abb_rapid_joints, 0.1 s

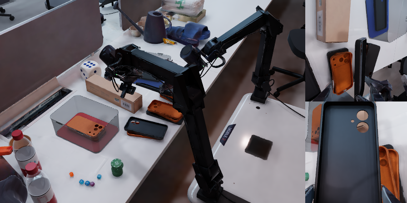R joints 47 93 63 -12 7 56, 324 21 132, 56 46 -69, -2 -82 -57, 81. L joints -11 109 107 -65 35 -24, 410 119 202, 17 -63 -76, 4 -76 64, 45. Camera -120 866 853, 40 -66 -63, -85 -52 0
T_ROB_R: MoveAbsJ [47.3,93.2,62.6,-12.0,7.4,56.2], vmax, fine, tool0;
T_ROB_R: g_MoveTo 81.0;
T_ROB_L: MoveAbsJ [-11.4,108.9,106.8,-64.9,34.7,-23.7], vmax, fine, tool0;
T_ROB_L: g_MoveTo 45.3;

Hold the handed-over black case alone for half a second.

T_ROB_R: MoveAbsJ [45.0,92.0,60.7,-6.2,1.9,56.9], vmax, fine, tool0;
T_ROB_R: g_MoveTo 67.2;
T_ROB_L: MoveAbsJ [-11.9,108.5,106.2,-63.8,36.8,-24.1], vmax, fine, tool0;
T_ROB_L: g_MoveTo 45.0;
